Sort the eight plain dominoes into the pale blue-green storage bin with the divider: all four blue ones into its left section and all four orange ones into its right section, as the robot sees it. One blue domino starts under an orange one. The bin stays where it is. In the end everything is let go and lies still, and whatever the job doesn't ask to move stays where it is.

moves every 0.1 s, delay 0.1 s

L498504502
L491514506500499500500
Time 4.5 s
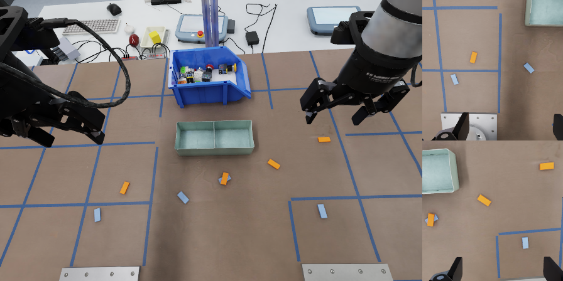C565 R559593300501599489600499492090 L439576284501600492600499502089

L481530512501498500500
L468550518501496500500
L454570522502494500500
L442589521502493500500
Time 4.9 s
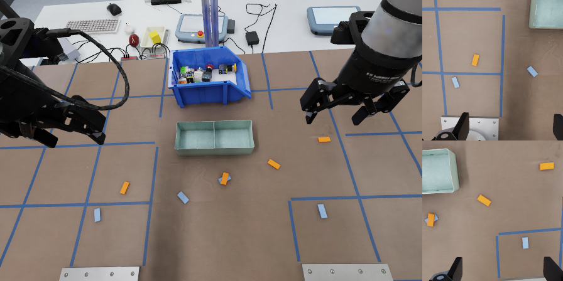C565 R559593300501599489600499492090 L434584287501600493600499504089

L431605516502491500500
L444585509502493500500
L440594500502492500500
L437601489502492500500
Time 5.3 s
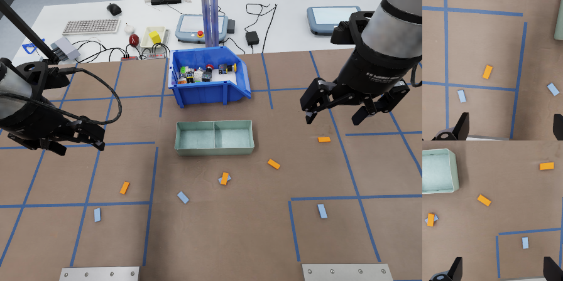C565 R559593300501599489600499492090 L419607291502600495599499510089

L433613478503491501500
L447590479502493501500
L449593468502492501500
L453592458502492501500
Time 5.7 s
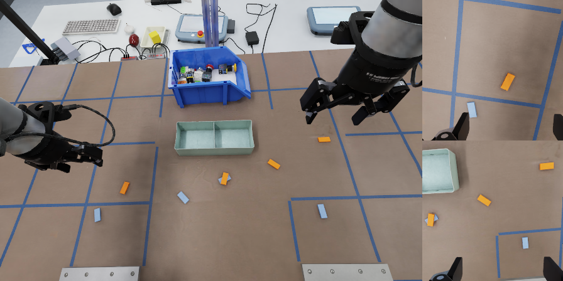C565 R559593300501599489600499492090 L405631287502600497599499517089

L457595448502491501500
L463594441502491501500
L472585438502491501500
L481573442502492501500
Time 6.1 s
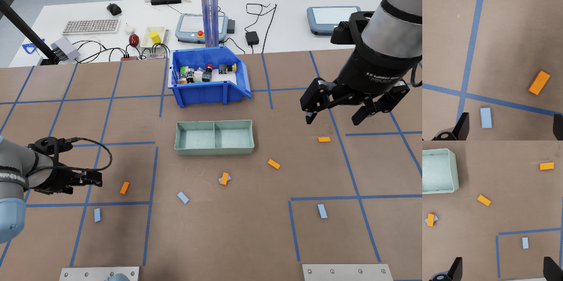C565 R559593300501599489600499492090 L395651277501600498597499523089

L488557449501494501500
L494541462501495501500
L497525475501497501500
L499514486
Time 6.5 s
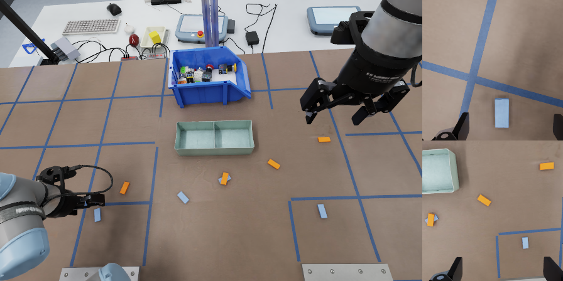C565 R559593300501599489600499492090 L392667263500600500596500529089

L499507493
L500503497
L500501498
L500501499
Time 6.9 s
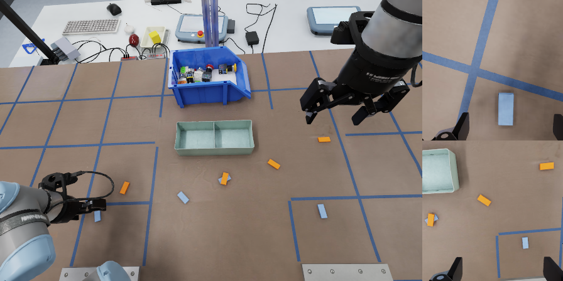C565 R559593300501599489600499492090 L392668262500600500595500530089

hold
hold
hold
hold
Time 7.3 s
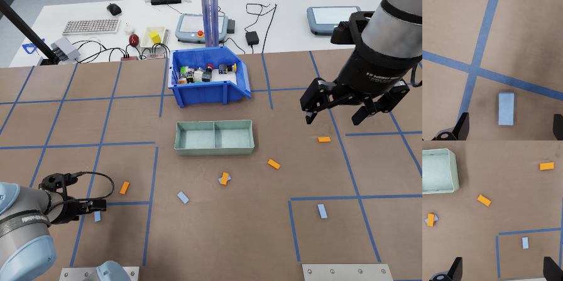C565 R559593300501599489600499492090 L392668261500600500595500530089

L499505498
L499510495
L499511495
L499513496499500500460
L500515497500500500460
L500513498500500500460
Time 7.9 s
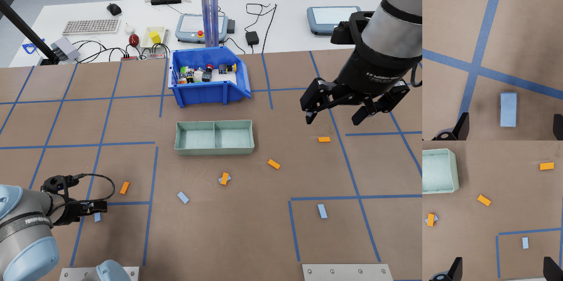C565 R559593300501599489600499492090 L391671260500600500595500530089

L500510499
L500507500500500500460
L500504500500500500460
L500502500500500500460
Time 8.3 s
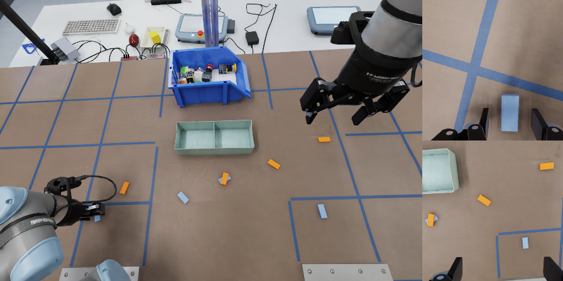C565 R559593300501599489600499492090 L391674260500600500595500530049

L500502500500500499460
L501501500500500499460
L501501500500500499470
L501500500500500500481
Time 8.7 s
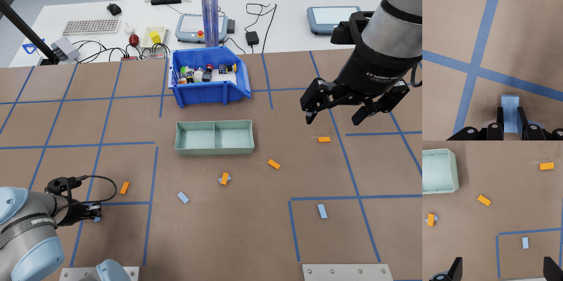C565 R559593300501599489600499492090 L391674260500600500595500530018

L501500500500500500481
L503495501500500500481
L504489502500501500490
L516477511499503500490
L526465520500504500490
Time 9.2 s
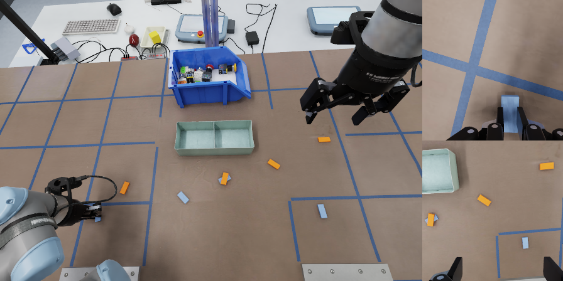C565 R559593300501599489600499492090 L392673260500600500596500529018

L541456531500506500490
L553451539500506500490
L562448544500507500490
L550459535500505500490
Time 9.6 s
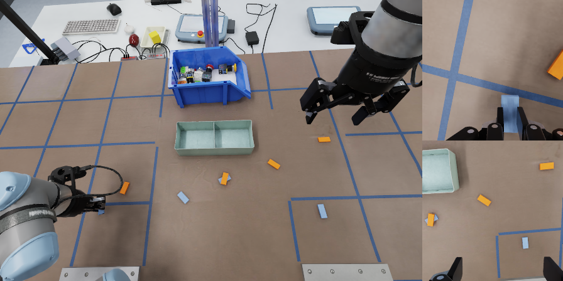C565 R559593300501599489600499492090 L402663268500600500597500525018

L553458537500505500490
L555457538500505500490
L561454543500506500490
L549463534500505500490
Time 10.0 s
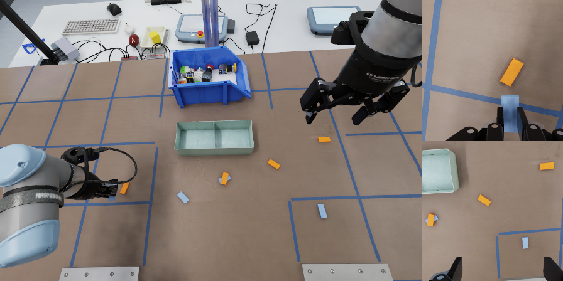C565 R559593300501599489600499492090 L415652277500600500598500520018

L552461536500505500490
L554459538500505500490
L560454542500506500490
L565451546500506500490
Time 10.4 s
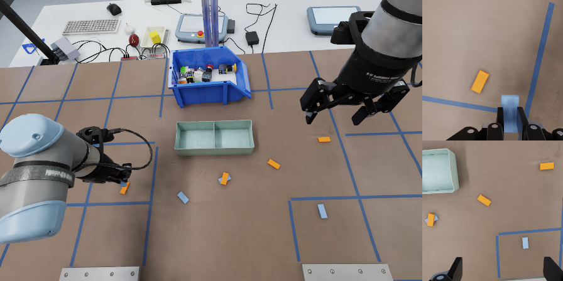C565 R559593300501599489600499492090 L427643287500600500599500516018

L552461536500505500490
L554460537500505500490
L556459538500506500490
L561454542500506500490
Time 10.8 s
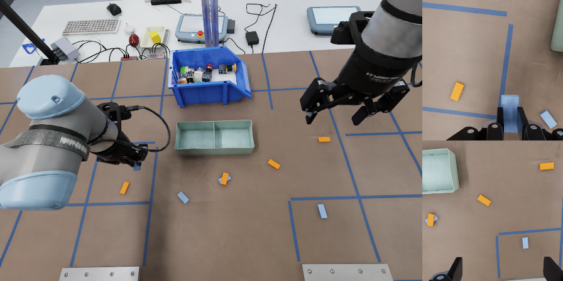C565 R559593300501599489600499492090 L441633296500600500599500511018

L549463534500505500490
L552461536500505500490
L552460536500505500490
L556457539500506500490
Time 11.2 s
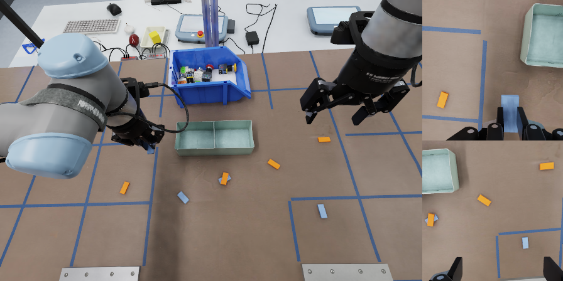C565 R559593300501599489600499492090 L453623305500600500600500507018

L553459537500506500490
L549463534500506500490
L539471526500505500490
L529478519500504500490
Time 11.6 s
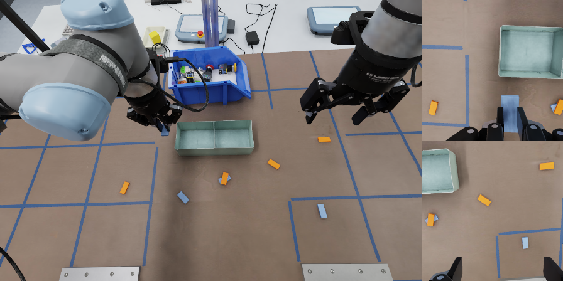C565 R559593300501599489600499492090 L464615313500600500600500502018

L519486512
L511491506
L506495503
L503497501
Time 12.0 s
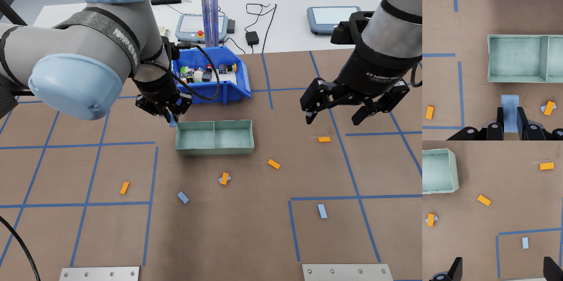C565 R559593300501599489600499492090 L470611317500600500600500500018

L502498500
L502499500
hold
hold
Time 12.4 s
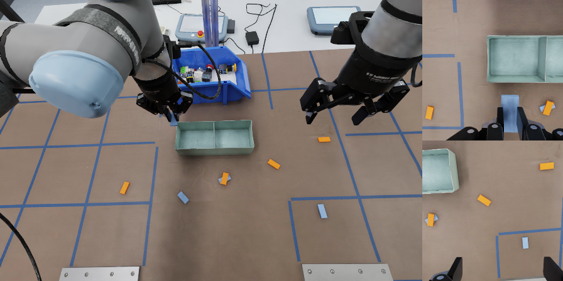C565 R559593300501599489600499492090 L470611317500600500600500500018

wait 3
L500508504
L503529515
L506560529
L509596540
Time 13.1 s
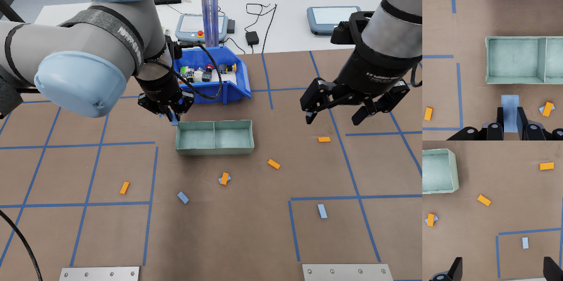C565 R559593300501599489600499492090 L471614319500600500600500500018

L511626546
L509606536
L508617532
L506618524
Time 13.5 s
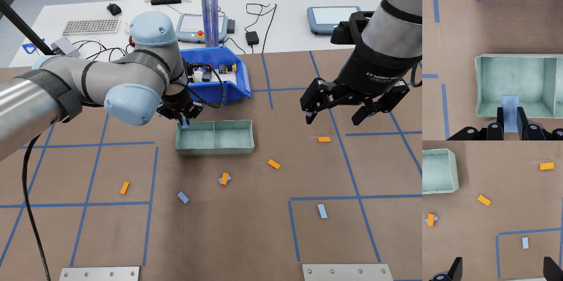C565 R559593300501599489600499492090 L473637329500600500600500500018

L504616518
L503598512
L501569506
L500542503
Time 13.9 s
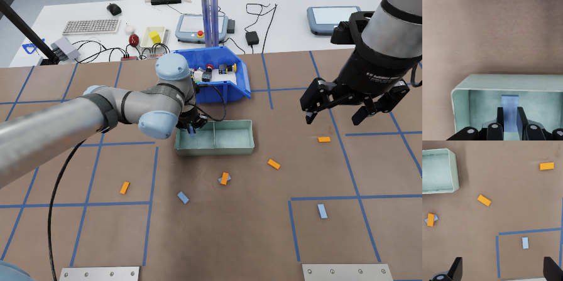C565 R559593300501599489600499492090 L475666334500600500600500500018

L500523501
L500511500
L500506500
L499503499
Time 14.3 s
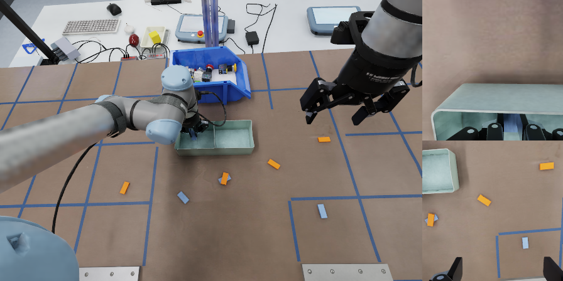C565 R559593300501599489600499492090 L475671334500600500600500500018

hold
hold
hold
hold
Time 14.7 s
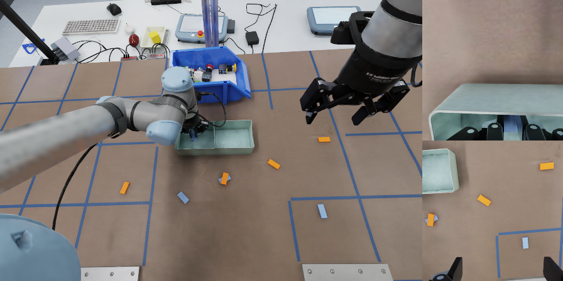C565 R559593300501599489600499492090 L475672334500600500600500500018

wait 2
L500498501500500501514
L500498501500500501510
L500498501500500501510
L501498501500500500510
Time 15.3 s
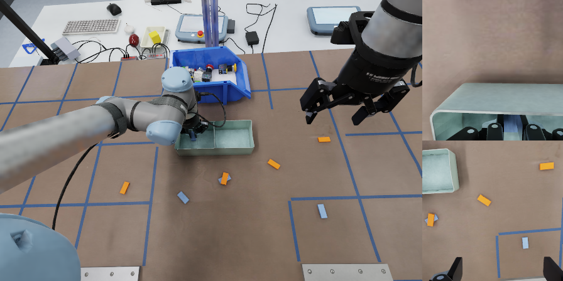C565 R559593300501599489600499492090 L474672334500600500600500500019

L501488500500500500509
L501477500
L496459496
L492444493
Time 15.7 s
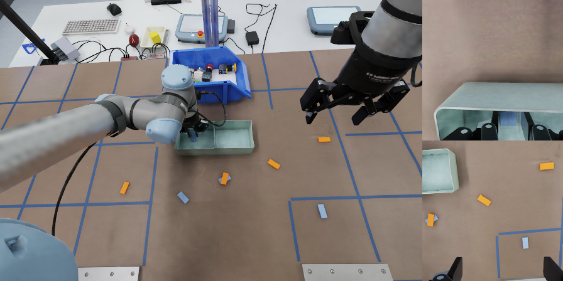C565 R559593300501599489600499492090 L475668334499600500600501500028

L482439485500503500512
L473439479500506500511
L469449476500507500511
L468460474500508500511
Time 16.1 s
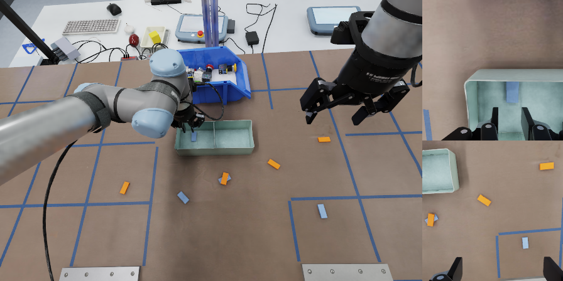C565 R559593300501599489600499492090 L471655332499600500600501498032

L473472478500507500500
L479481482500506500500
L486489488500504500500
L491494493
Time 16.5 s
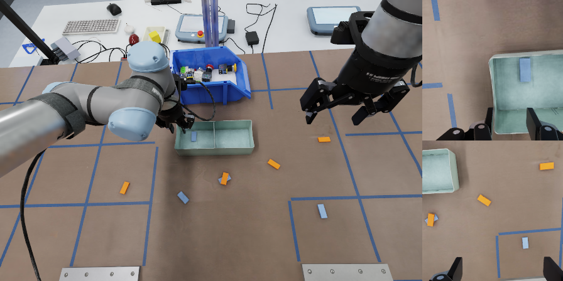C565 R559593300501599489600499492090 L464647326499600500600501491039

L495498496
L497500498
L498501498
L499501499
